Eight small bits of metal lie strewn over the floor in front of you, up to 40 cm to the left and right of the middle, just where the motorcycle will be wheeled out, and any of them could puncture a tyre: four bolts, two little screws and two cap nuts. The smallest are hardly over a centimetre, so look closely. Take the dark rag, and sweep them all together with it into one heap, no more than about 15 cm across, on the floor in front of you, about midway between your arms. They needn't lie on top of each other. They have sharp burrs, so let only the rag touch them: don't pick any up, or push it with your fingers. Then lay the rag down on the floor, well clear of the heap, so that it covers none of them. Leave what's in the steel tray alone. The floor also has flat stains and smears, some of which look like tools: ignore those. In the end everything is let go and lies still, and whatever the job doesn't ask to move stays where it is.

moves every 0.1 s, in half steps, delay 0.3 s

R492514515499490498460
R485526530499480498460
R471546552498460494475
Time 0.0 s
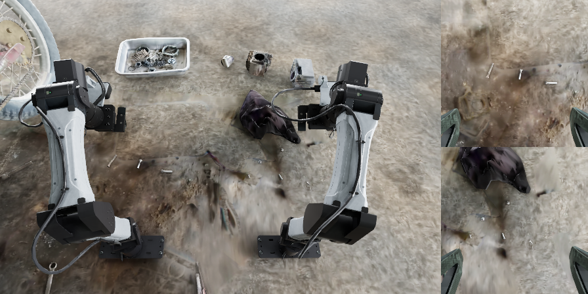C557 R573654372502588548600498499098 L421657370499590544600501501099

R458558563498442494493
R450566565496424493500
R448568564497412491500
R445566563499404490500
R447562560499400492500
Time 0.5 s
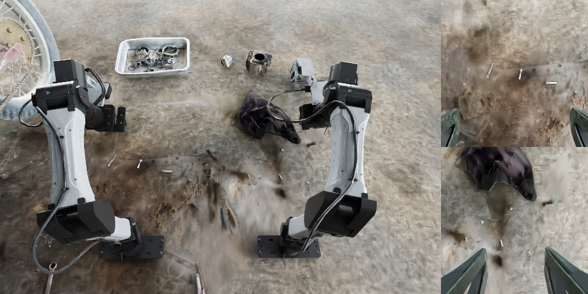C557 R570664381495589545598496520052 L421657370499590544600501501099

R449560555501398491500
R452552558506396492500
R453540560510396492500
R455538560513396494500
R455546555511396494500
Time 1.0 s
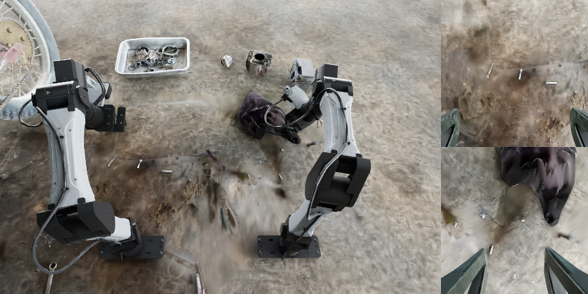C557 R563682392476593529571496570052 L421657370499590544600501501099

R457552555509396495500
R457560555509396495500
R460568556511396494500
R462574551509404497500
R467576547509412497500
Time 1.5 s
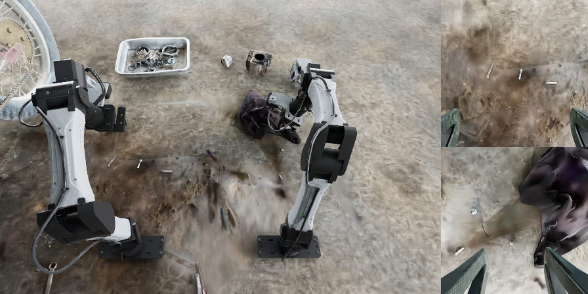C557 R557696403468594509518497598052 L421657370499590544600501501099

R475570538509432497500
R481564532509448497500
R486542526509466497500
R489526525509478497500
R492508520508488499500
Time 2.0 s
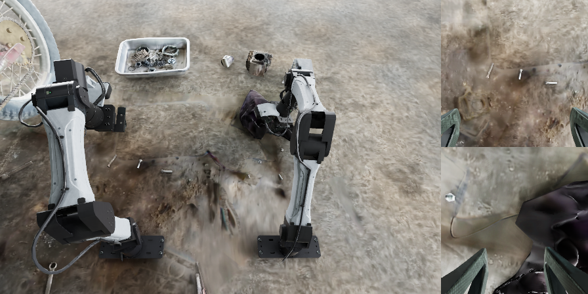C557 R552714409467594492471498596052 L421657370499590544600501501099

R491500518508492499500
R492498515506494500500
R492496515506494500500
R492496513506494498500
R492498513506494498500
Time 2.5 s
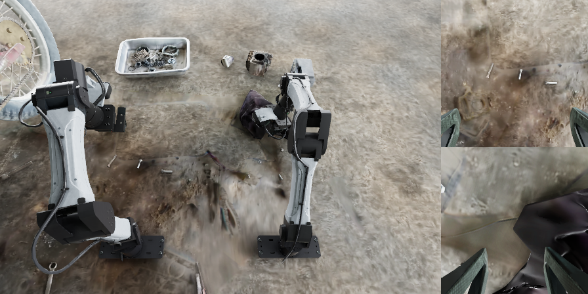C557 R552717410468594492464496593052 L421657370499590544600501501099

R493498511504496499500
R496500508
R499500504
hold
hold
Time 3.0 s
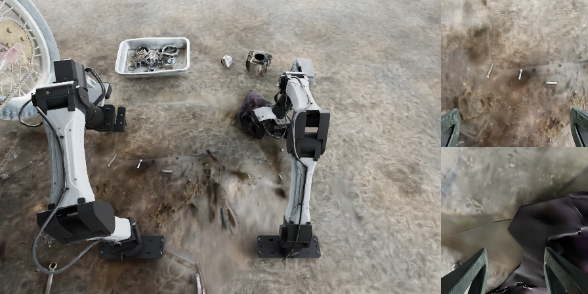C557 R551717412469595493462494592052 L421657370499590544600501501099

hold
R498524494500502500500
R498546488500504500500
R498560475494504502500
R498552469492504501500
R497534480
R497534478494504500500
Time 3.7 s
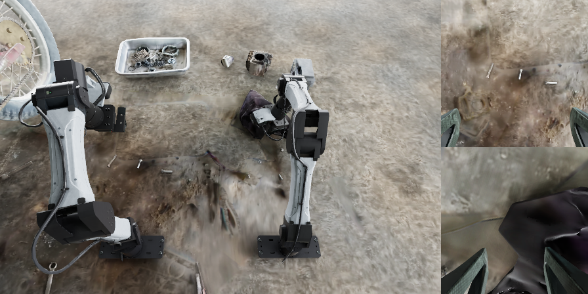C557 R550724413469595495462493592052 L421657370499590544600501501099

R499530477494504500500
R499528477492504501500
R501526477491504499500
R501524478491504499500
R501524478491504499460
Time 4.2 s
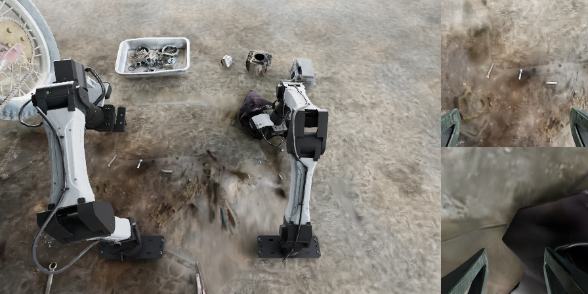C557 R550727413468595497462490592052 L421657370499590544600501501099

R501524478491504499460
R507524470486504496469
R508520474489506498487
R507518478491506499491
R506516479491506499491
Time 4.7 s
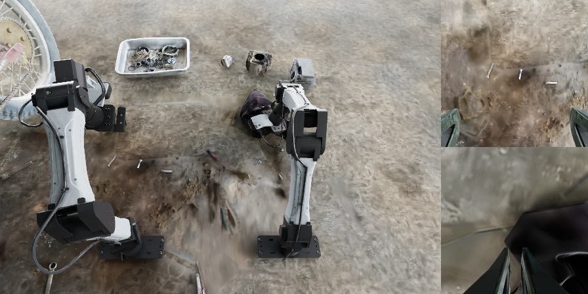C557 R549728413468595498461489592010 L421657370499590544600501501098

R506492481491504499491
R506472481491504499491
R507464483491504499491
R505456496
R504460511506504500491
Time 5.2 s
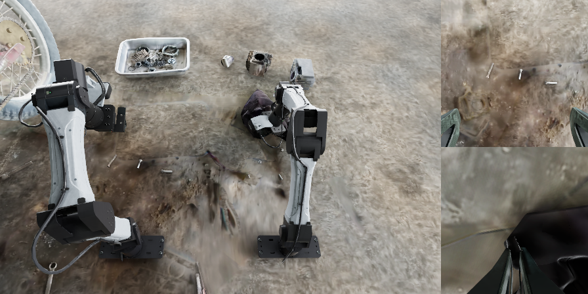C557 R549728411468595495462492592010 L421657370499590544600501501098

R505466515508504499491
R504470513508504499491
R504470513508504499491
R503470514509504501491
R503470514509502501491
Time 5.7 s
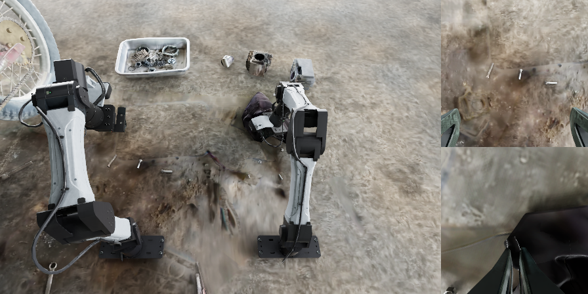C557 R550727409469595491462497592010 L421657370499590544600501501098

R502470512507502502491
R502472512507502502491
R501476508506502500491
R499482504
R499490503
hold
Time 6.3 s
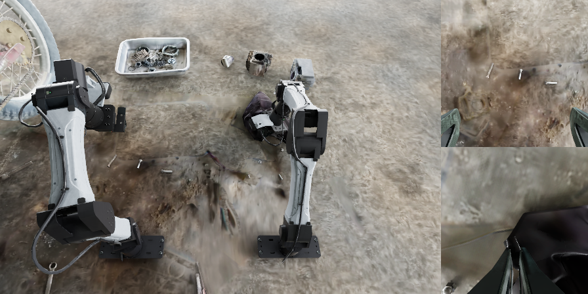C557 R550724410469595493463495593010 L421657370499590544600501501098

hold
hold
R491502516501502502491
R481502532501504502491
R460506556498514501491
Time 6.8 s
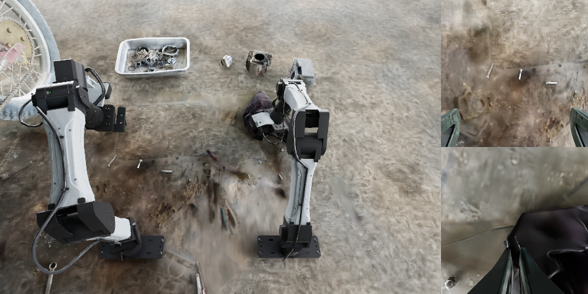C557 R550723410469595494463494593010 L421657370499590544600501501098

R438526567492522503491
R411546566486538503492
R398548560484552503492
R401542538484564503492
R410538520486570503492
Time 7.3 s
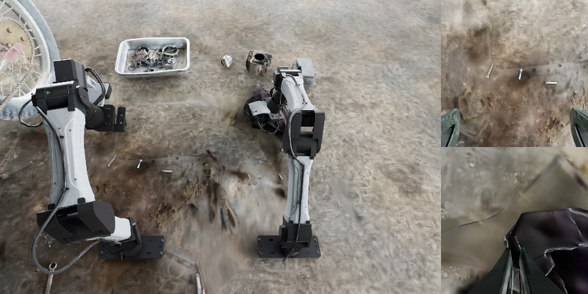C557 R543718424469595504472487595009 L421657370499590544600501501098

R425540502486576503492
R439540481482578502492
R453522467484578501492
R459504465489578499492
R470502462491578499492
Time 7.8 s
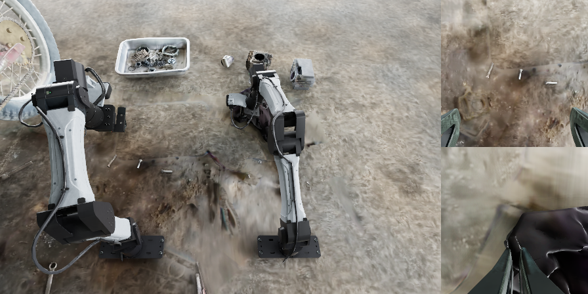C557 R525723430470595513512490599009 L421657370499590544600501501098

R480510458489578499492
R496518457489578499492
R509520459491578499492
R524518460490578497492
R535516461492578496492
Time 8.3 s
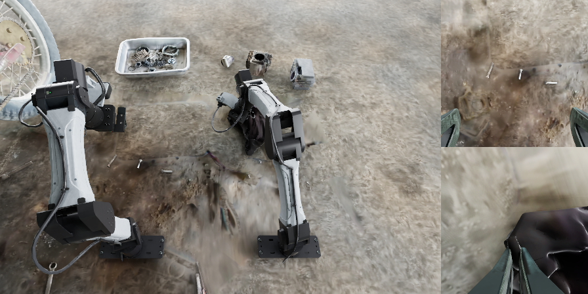C557 R518721425477594524554492584009 L421657370499590544600501501098

R553514463495576497492
R566516463497574497492
R585516463497574497492
R598516467496574495492
R625516470496574495492
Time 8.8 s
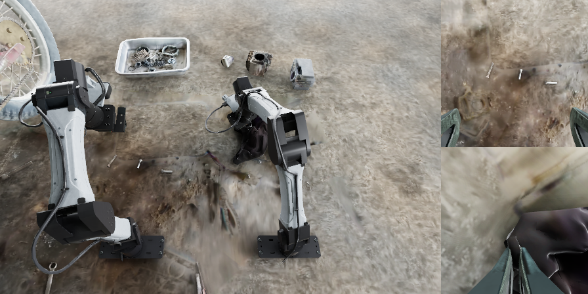C557 R524721419489595529585494552009 L421657370499590544600501501098

R637516475496574495492
R645516474496570495492
R649516473498568494492
R651516472498564494492
R653516471498562494492
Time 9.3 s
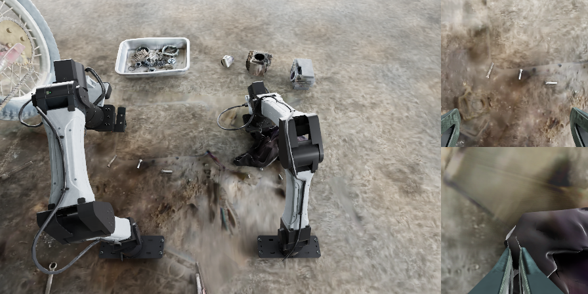C557 R545721415502596529599495509009 L421657370499590544600501501098

R654516469496562495492
R653516465496560495492
R650516457496560495492
R646516451494560494492
R639516442492560494492
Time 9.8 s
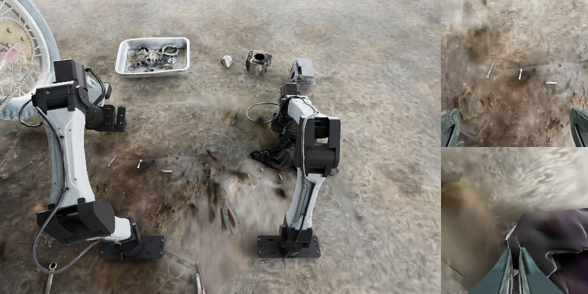C557 R575721412513595527595496468009 L421657370499590544600501501098

R633516438492562496492
R624514437494564496492
R617514435494566496492
R598514433494568496492
R585514433494570496492
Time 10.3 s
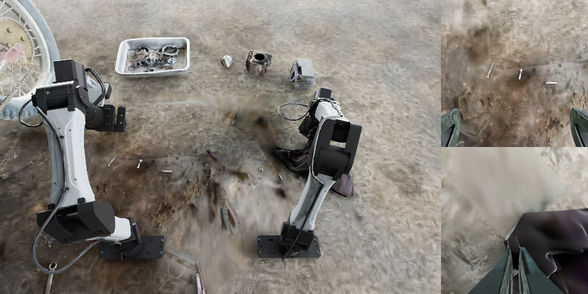C557 R602722403522596518574496433009 L421657370499590544600501501098

R559514431494570496492
R541514433494572496492
R512514437494572496492
R489514436496574495492
R459514440496574495492
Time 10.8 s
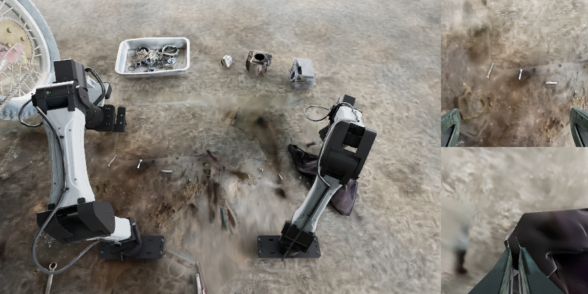C557 R616721391527596506540495408009 L421657370499590544600501501098

R433512440494572496492
R401512458496564493492
R382514468497558492492
R368514479497548492492
R363514487498540494492
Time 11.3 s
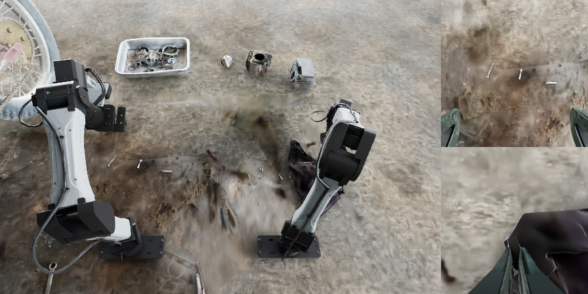C557 R608721382526596492498492400009 L421657370499590544600501501098

R358514500498528494492
R357514508496518495492
R357514521497506497492
R360516537499496496492
R363524544497482497492
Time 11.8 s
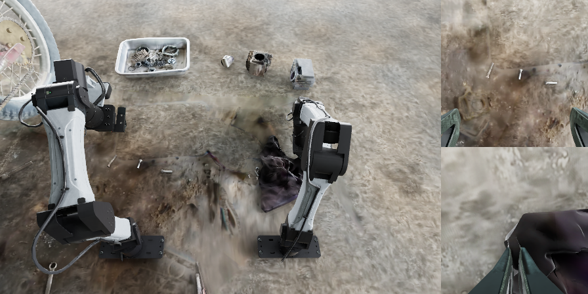C557 R578721382527595487482491402009 L421657370499590544600501501098

R365528544495474497492
R373528548492462496492
R378526550492454496492
R386528551492446494492
R393528551492440494492
